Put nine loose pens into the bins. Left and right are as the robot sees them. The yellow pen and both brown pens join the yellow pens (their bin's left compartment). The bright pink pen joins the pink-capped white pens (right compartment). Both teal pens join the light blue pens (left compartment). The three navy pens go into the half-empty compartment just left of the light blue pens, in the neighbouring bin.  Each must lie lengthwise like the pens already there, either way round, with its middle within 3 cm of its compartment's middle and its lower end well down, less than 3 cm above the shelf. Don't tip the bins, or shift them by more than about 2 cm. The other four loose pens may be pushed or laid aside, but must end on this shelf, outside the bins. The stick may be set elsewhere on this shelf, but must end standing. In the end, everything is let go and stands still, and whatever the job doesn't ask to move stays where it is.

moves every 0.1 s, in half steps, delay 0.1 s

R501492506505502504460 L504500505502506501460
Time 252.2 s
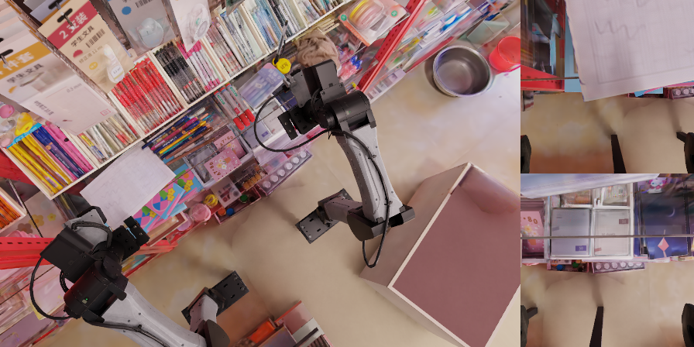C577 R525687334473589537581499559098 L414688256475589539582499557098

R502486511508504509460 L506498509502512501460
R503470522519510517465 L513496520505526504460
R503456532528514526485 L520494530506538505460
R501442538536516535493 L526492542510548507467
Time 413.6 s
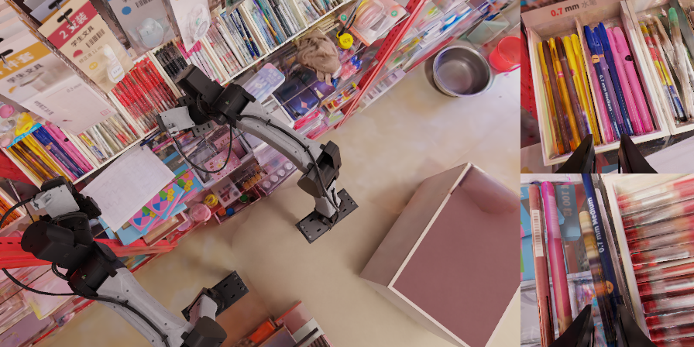C577 R445694330429571502463460584016 L386676285453536580588518544017

R530450457489490504500
R517462468492492504500
R507466480495492506500
R498466489500494507500
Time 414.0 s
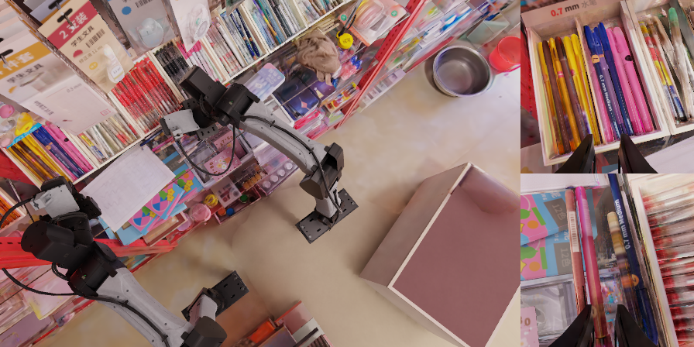C577 R448695325433574496459468585016 L386676285453536580588518544017

R494470495501494508500
R490476497503496510500
R487486500501496508500
R486492502500496507500
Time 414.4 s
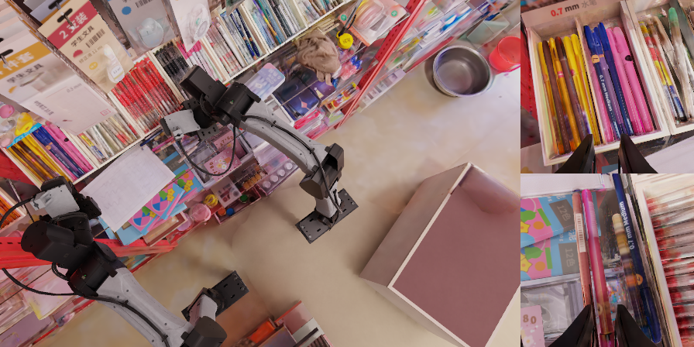C577 R448694325433574495459468585016 L386676285453536580588518544017

R486494502500496507500
R486492502500496507500
R488484499501496508500
R488482499501496508500
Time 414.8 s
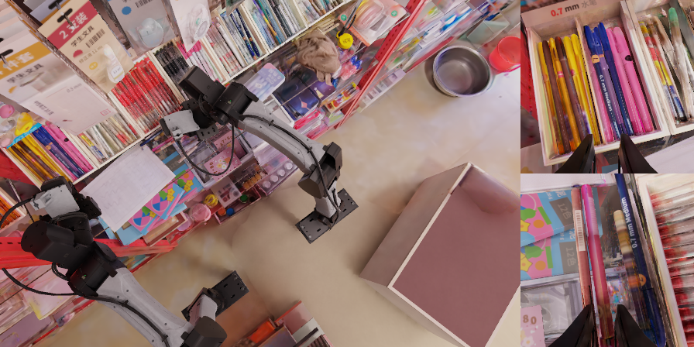C577 R448696325434575495458469586016 L386676285453536580588518544017

R488480499503496510500
R488480499503496510500
R490480500503496510500
R492482501502496507500
R494484501504498505500
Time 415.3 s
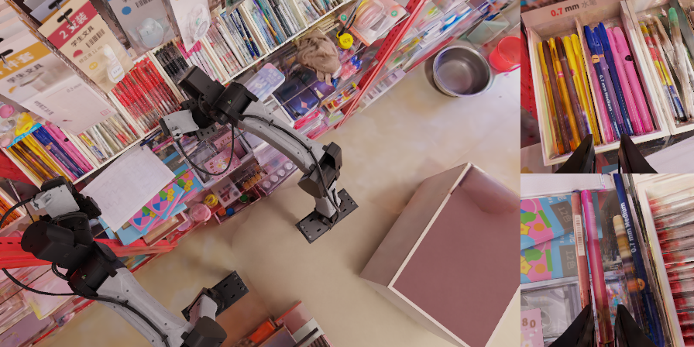C577 R447695325432573493458469585016 L386676285453536580588518544017

R494488501
R499496502
hold
hold
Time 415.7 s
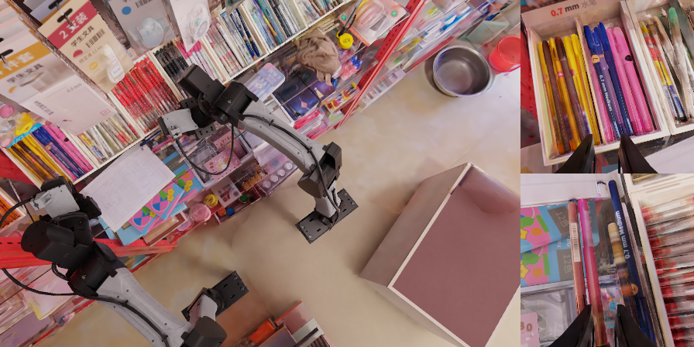C577 R446693325431572494458468585016 L386676285453536580588518544017

R503494500
R504490498502500501500
R508490496500496500483
R512494491498492499483
R512498491497492498495
R509510494495494496500
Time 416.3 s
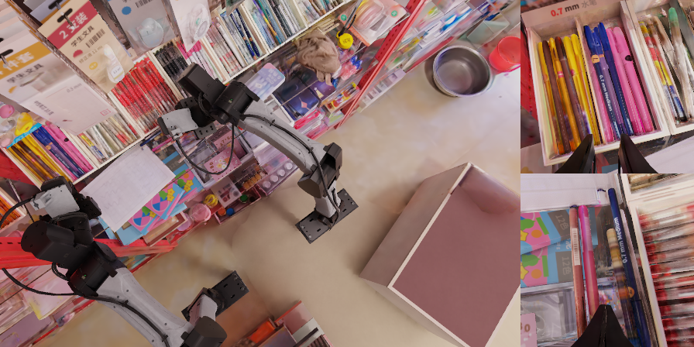C577 R446691324430571493456466583000 L386676285453536580588518544017

R508516499495498494500
R507516500496498495500
R507514500496500495500
R507510500496500495500
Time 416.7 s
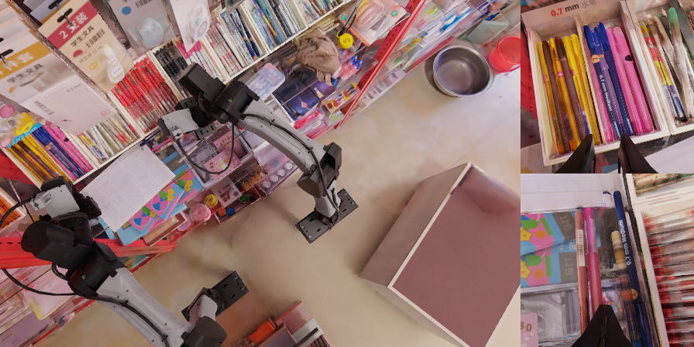C577 R446692324430571491455466583000 L386676285453536580588518544017

R507510500496500495500
R507510500496500495500
R507510500
R506506499
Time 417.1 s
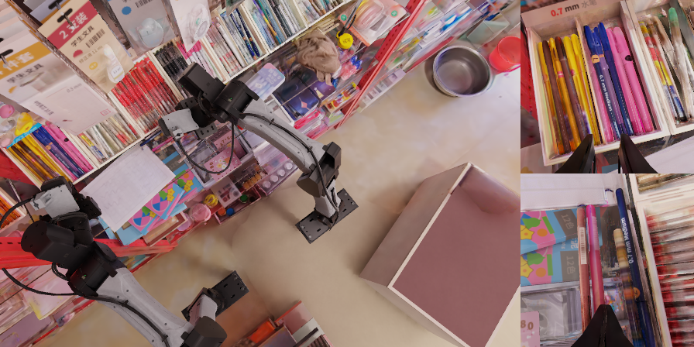C577 R447693324432572491454468583000 L386676285453536580588518544017

R503504500
hold
hold
hold
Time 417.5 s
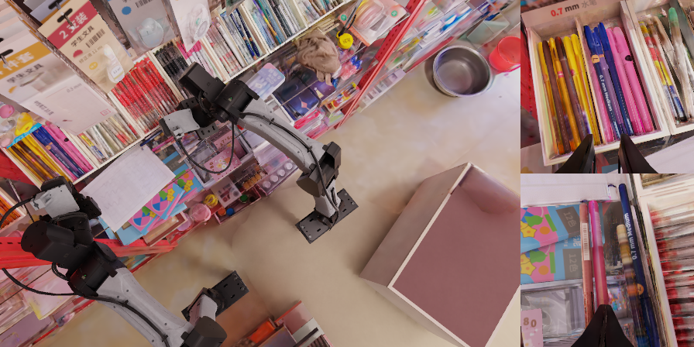C577 R447693324432573490454468583000 L386676285453536580588518544017

R500504500
R499504502497502500500
R496510502
R495516504497502498500
R495516504
R495516504
R495514504
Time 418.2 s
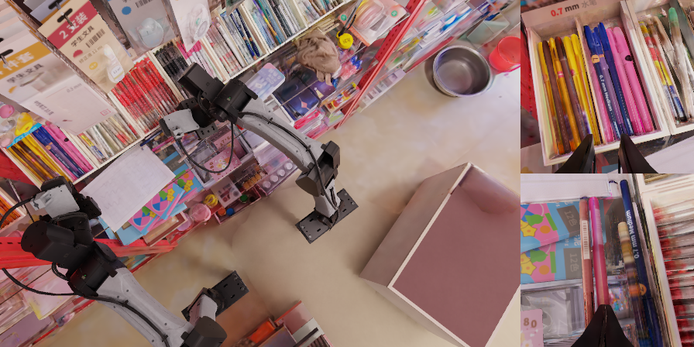C577 R447695324433573489454470583000 L386676285453536580588518544017

R496512502498502499500
R496514502
R495514504497502498500
R495514504
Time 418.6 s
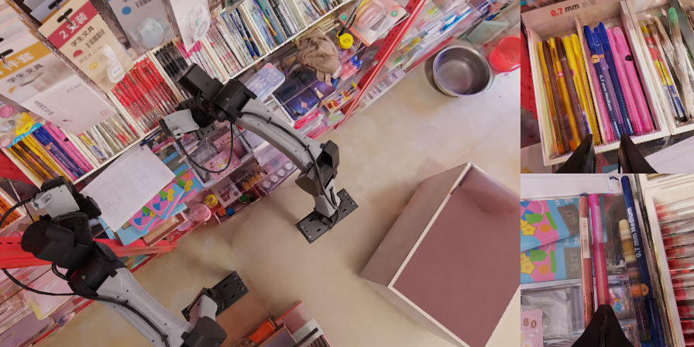C577 R447696324433574489454470583000 L386676285453536580588518544017

R495512504
R498508503
R499508502
R499508502
R499508502
R499508502
R499508502
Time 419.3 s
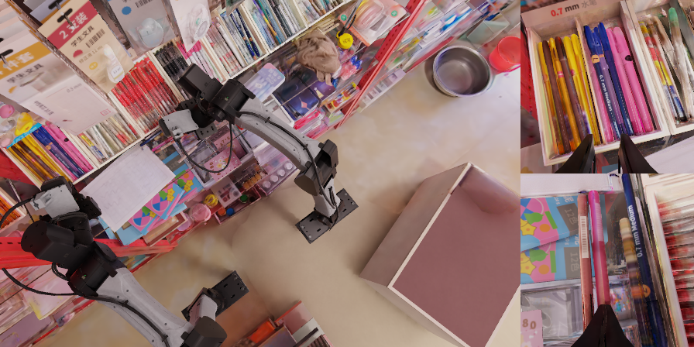C577 R446696325433574489454471584000 L386676285453536580588518544017

R499508502
R500508500
R502508501
R503508500
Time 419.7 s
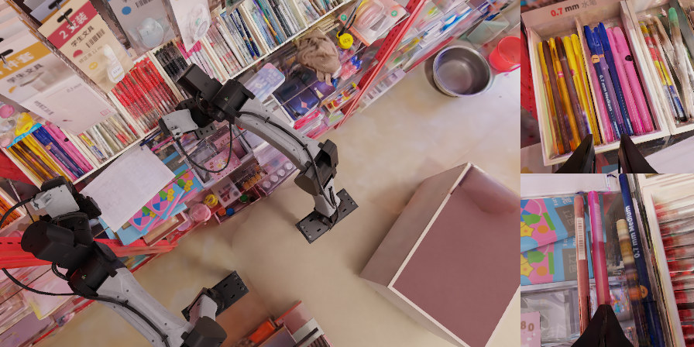C577 R446696325433573489454471584000 L386676285453536580588518544017

R503508500
R503508500
R500500500500500500500
hold
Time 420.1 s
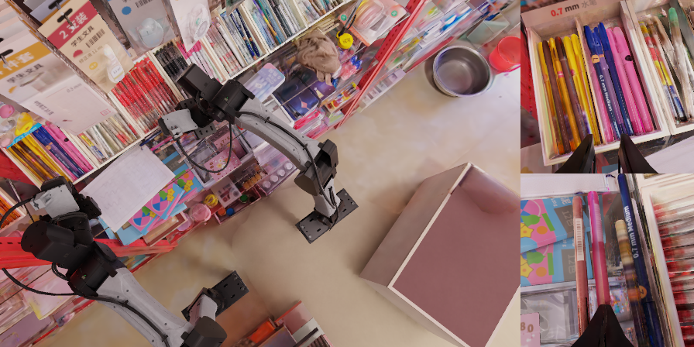C577 R446696325432573489454470584000 L386676285453536580588518544017

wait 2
R500500500500500500514
R500500500500500500511
R500500500500500500508
R500494500
R499490502
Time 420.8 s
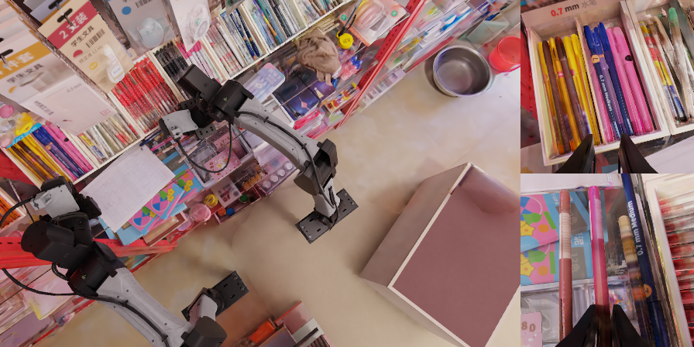C577 R446698325433574488454472584011 L386676285453536580588518544017

R500490500
R501484498
R503476500504500505500
R505470496505500506500
R506464495507500508500
R508464499513496510506
R509466502519494512506
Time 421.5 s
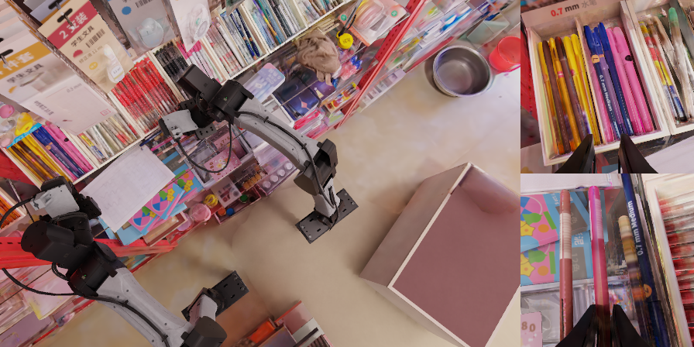C577 R446698325433574488454472584013 L386676285453536580588518544017

R509466502519494512500
R506466502517496511500
R503466502514496508500
R503468502513496510500
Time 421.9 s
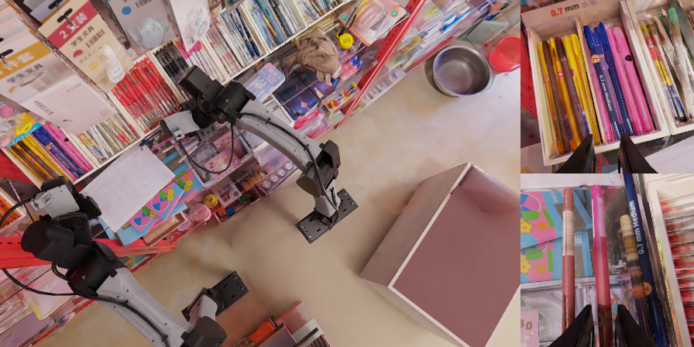C577 R446697325433573490454469583016 L386676285453536580588518544017

R504468501511498508500
R504468501511498508500
R503468500510498507500
R503476500507498508500
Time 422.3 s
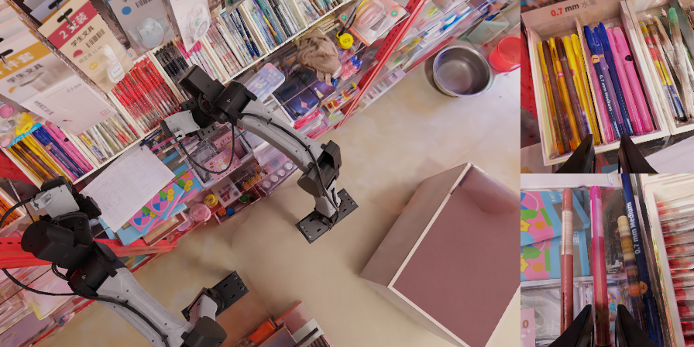C577 R447695325431572492454465581016 L386676285453536580588518544017

R500486500
R499494502
hold
R499504502
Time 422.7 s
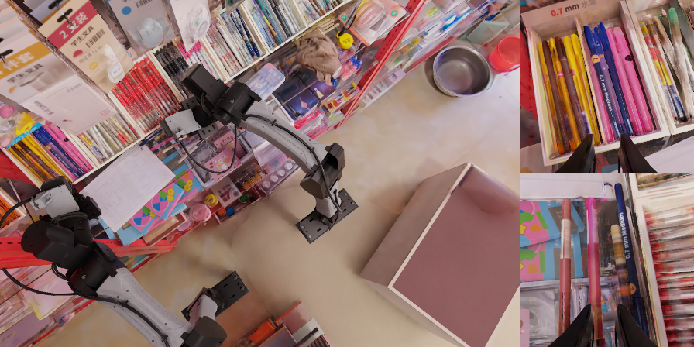C577 R447693325430571493454462580016 L386676285453536580588518544017

R500504500
R498504499
R498504499
R498504499
R498504499
R498504499
R498504499
R498504499
R498504499
R498504499
hold
R498504499
R498504499
R500500500
R501496498
R504496495498496499500
R507498490498492496500
R506502492498492496500
R502506497498496496500
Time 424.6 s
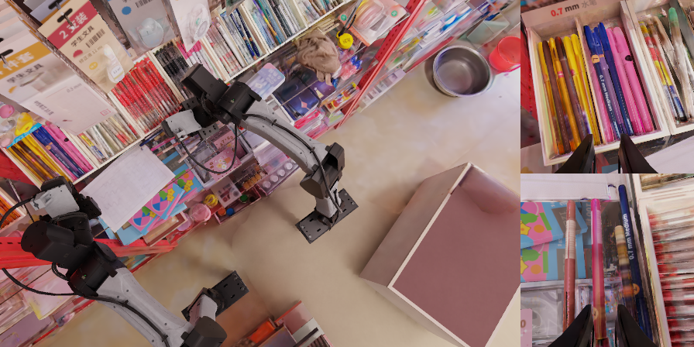C577 R447693324430571491452463579016 L386676285452536580588518544017

R500508500
R499508502
R499506502
R500504500
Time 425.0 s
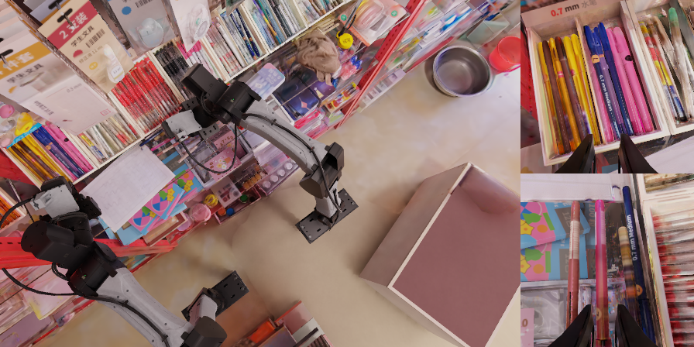C577 R447693324430571490451463579016 L386676285452536580588518544017

R500504500
hold
hold
hold
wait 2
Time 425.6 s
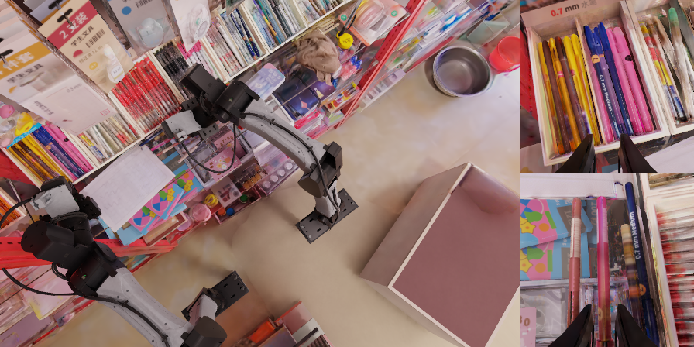C577 R447694324431572490451465580016 L386676285452536580588518544017

hold
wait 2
R498506503498498499500
R496512505
R496514505
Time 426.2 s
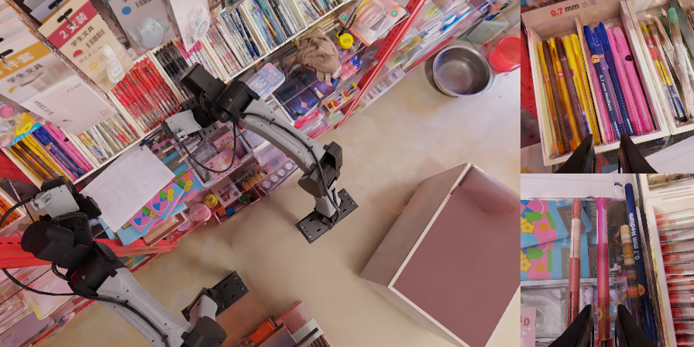C577 R447694324431572489450464579016 L386676285452536580588518544017

R498518503497500498500
R498518503495500496500
R496520502495500496500
R496522502496500495500
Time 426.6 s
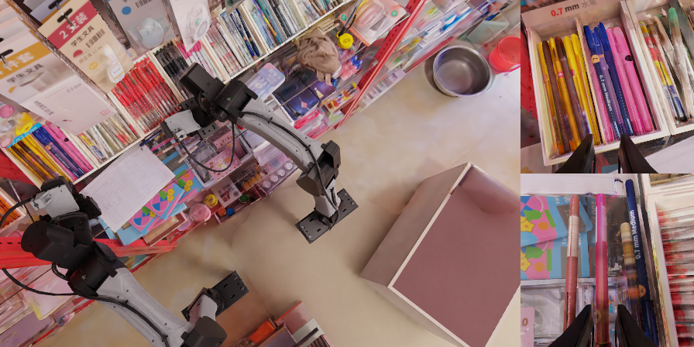C577 R447696325432573488450466579016 L386676285452536580588518544017

R498520503
R499512502
R499508502
R499508502
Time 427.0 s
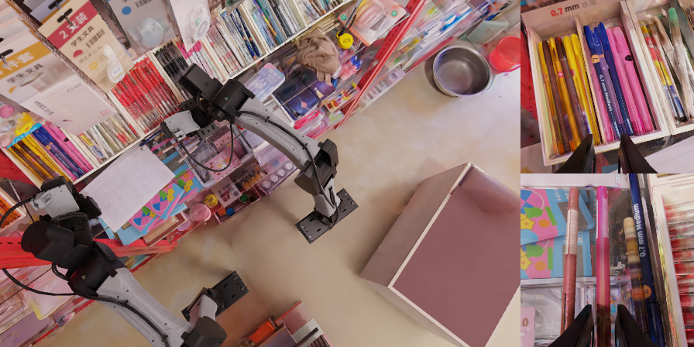C577 R446697325433573488449467580016 L386676285452536580588518544017

R500508500
R500508500
R500508500
R500508500
R500506500
R500506500
R500508500
R502506501
R503506500
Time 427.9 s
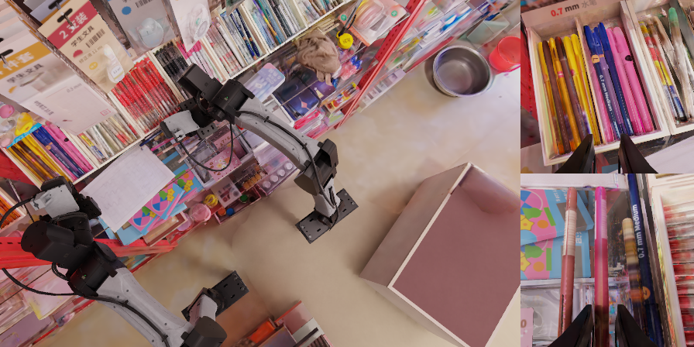C577 R446697325432573488449466579016 L386676285452536580588518544017

R503508500
R503508500
R503506500498500496483
R503506500498500496483
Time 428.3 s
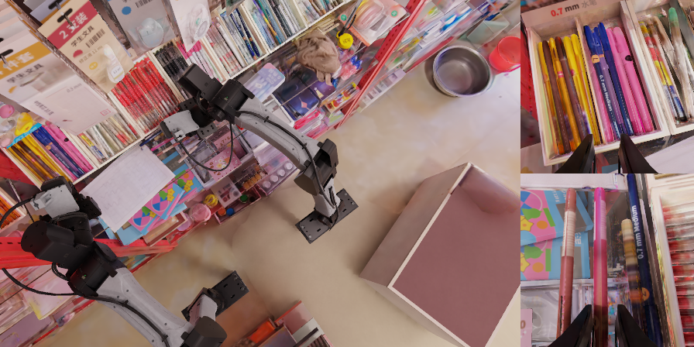C577 R446698325433573488449467579008 L386676285452536580588518544017

R503504500498500496493
R503504500497502498493
R503504500497502498493
R506494499500502500493
R508484496502500501493
R512470494504500505493
R514456491505500506493
R518442489507500510493
R522430487510502513493
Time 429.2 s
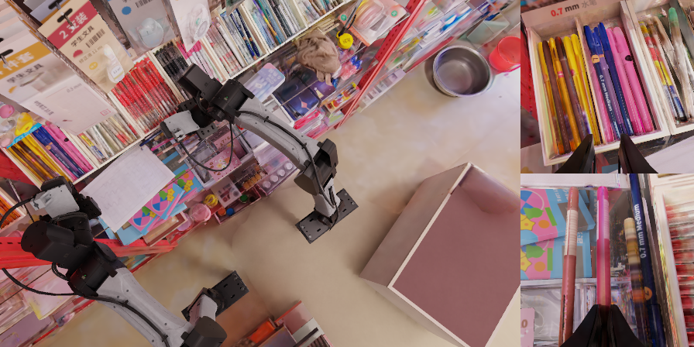C577 R446698325433573487449468580008 L386676285452536580588518544017

R518430489509502514493
R513432492511500516493
R509440494511500516493
R505446496509500514493
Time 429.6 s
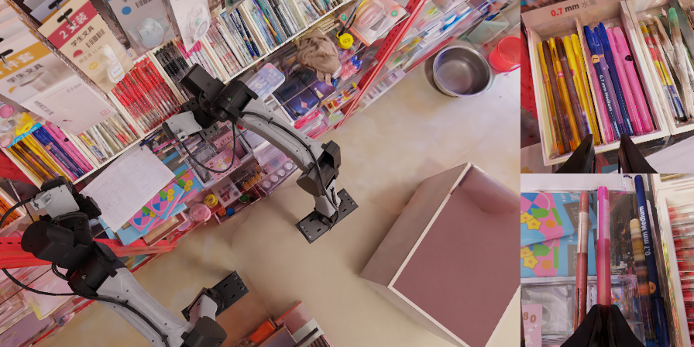C577 R448696323434574487449468580008 L386676285452536580588518544017

R504446498511500516493
R504446498511500516493
R501450498509500514493
R499464502509500512493
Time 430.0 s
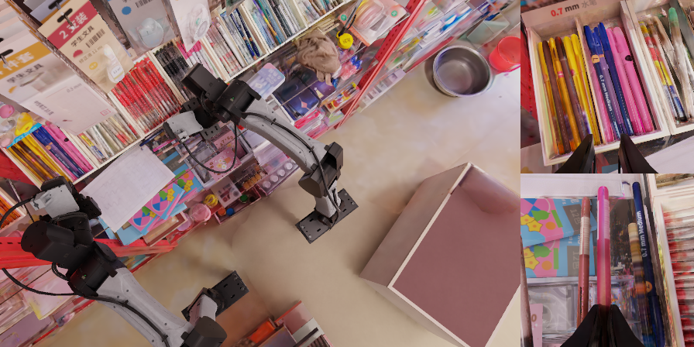C577 R449691323431572489450464579008 L386676285452536580588518544017

R495484504504500508493
R494498505
R496502502
R498506499
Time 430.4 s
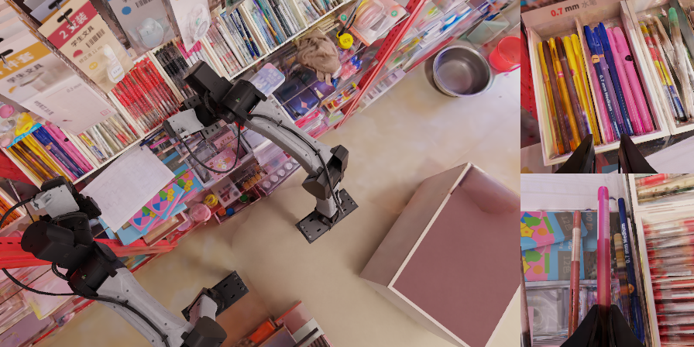C577 R449688324428569492452460578008 L386676285452536580588518544017

R500508497
R500506497
hold
hold
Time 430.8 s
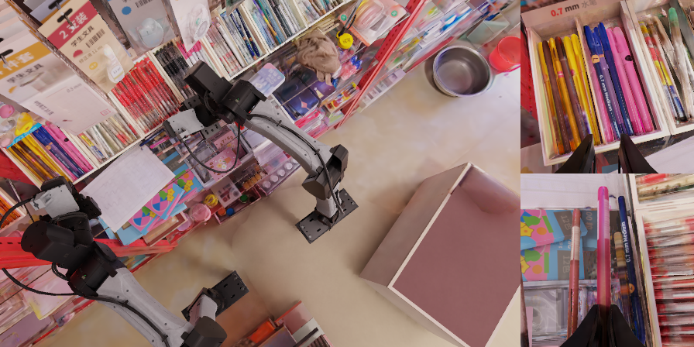C577 R449689324428569491452460578008 L386676285452536580588518544017

hold
R503496500498506503493
R506494502495512506493
R514484505493524512493
R516470512494534521493
R517460518495542526493
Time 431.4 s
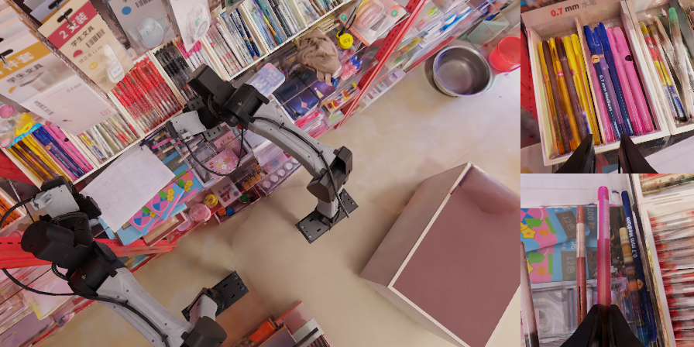C577 R451690322426567493458463583008 L386676285452536580588518544017

R513454525495548529493
R510456533494552531493
R509458537494554531493
R510460540493554532493
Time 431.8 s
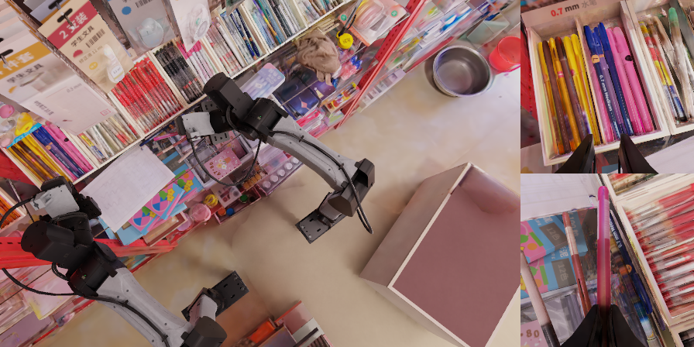C577 R455686323419558507481463591008 L386676285452536580588518544017

R510458540493554532493
R511458541495554534493
R512458544495556534493
R512458544495556534493
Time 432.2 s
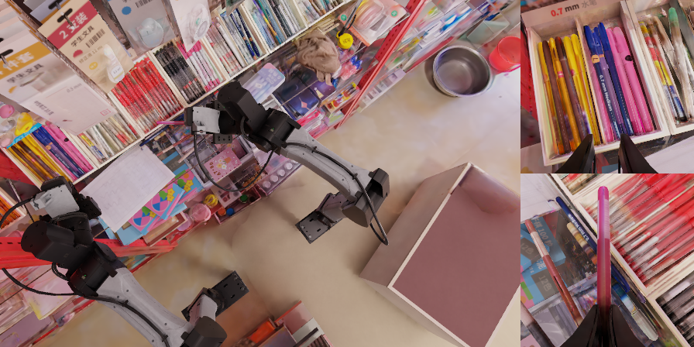C577 R459684328416549525509467594008 L386676285452536580588518544017

R511458546495556534493
R514458548495556534493
R517460551493556535493
R519462555493556535493
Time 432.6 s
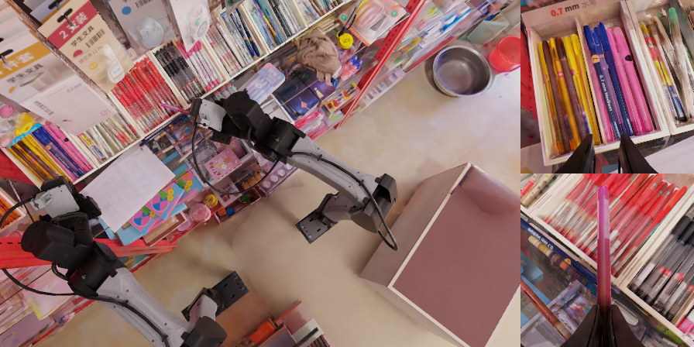C577 R461682332419540542534473590008 L386676285452536580588518544017

R520462556493556535493
R521464559495556536493
R522464560495556536493
R524466568495556536493
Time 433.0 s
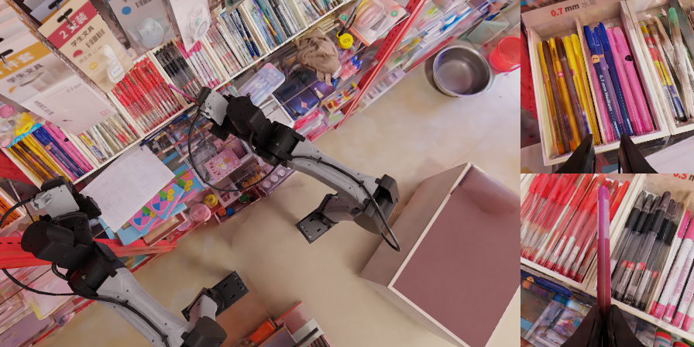C577 R464680339427533559557483580008 L386676285452536580588518544017

R522464577495558536493
R513474592497550530493
R503484605496542525493
R497482606499534522493
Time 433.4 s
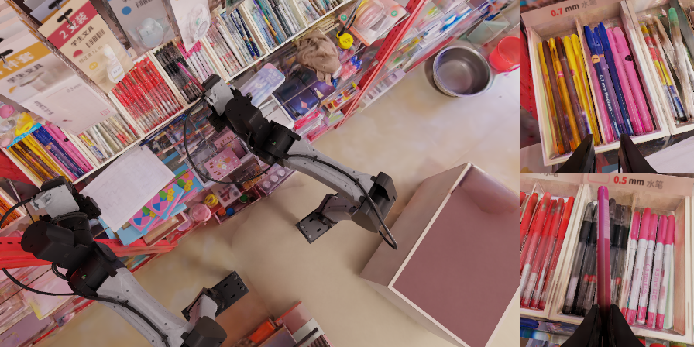C577 R465680349437528572574494567008 L386676285452536580588518544017

R495472602502524517493
R491468588506516515493
R486470578506510512493
R485478556506506509493
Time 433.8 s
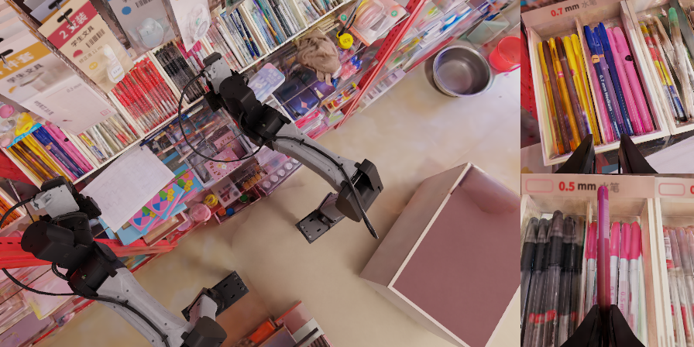C577 R465679363443527578580497559008 L386676285452536580588518544017

R484494538502504507493
R486502525502502504493
R487508523500504503493
R490506523
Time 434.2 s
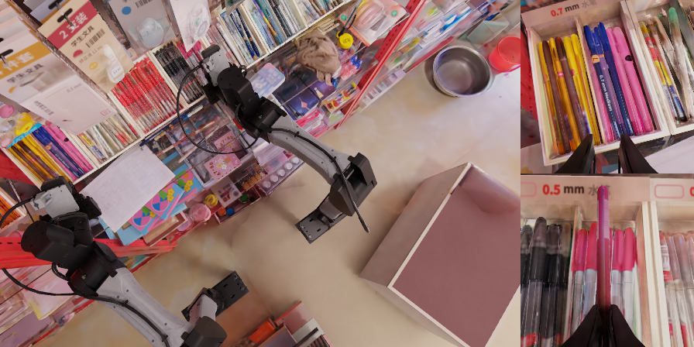C577 R464681366443528577580498560008 L386676285452536580588518544017

R491506521500506503493
R493504520500506503493
R493506520500506503493
R491510521
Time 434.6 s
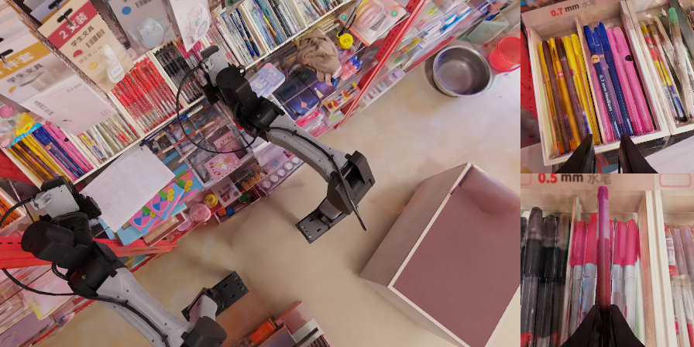C577 R463683367443529577580498560008 L386676285452536580588518544017

R494510521
R494506521500506503493
R495502519500506503493
R495502516500506503493
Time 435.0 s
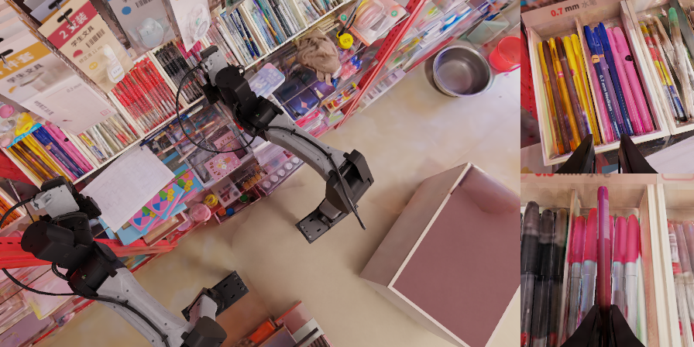C577 R463684367443530577580498560008 L386676285452536580588518544017

R495500516503506502493
R496498515503506502493
R496496515
R499490512
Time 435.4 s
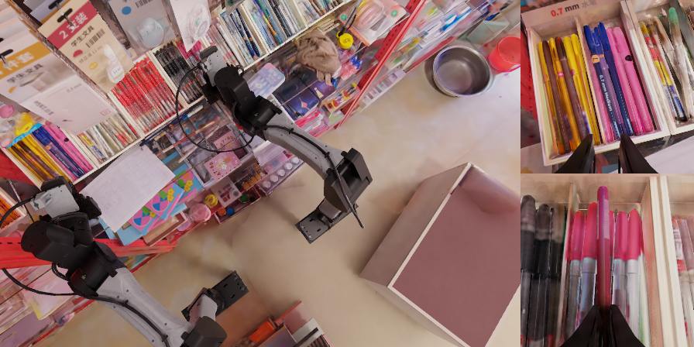C577 R462686368443531577580499560008 L386676285452536580588518544017

R501486508503504502493
R502486504
R503492502
hold
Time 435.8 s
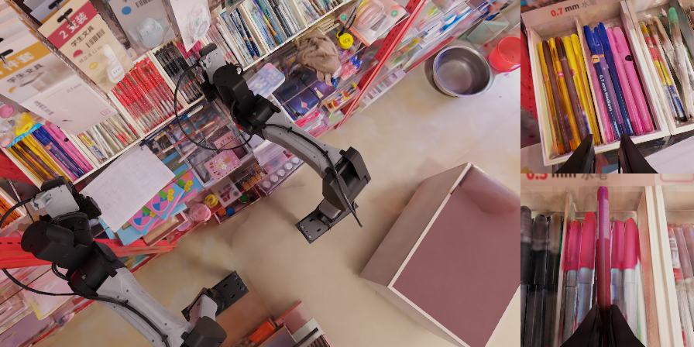C577 R462684369444529578581499558008 L386676285452536580588518544017

hold
hold
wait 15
R498500499500498500514
R498500499502498501510
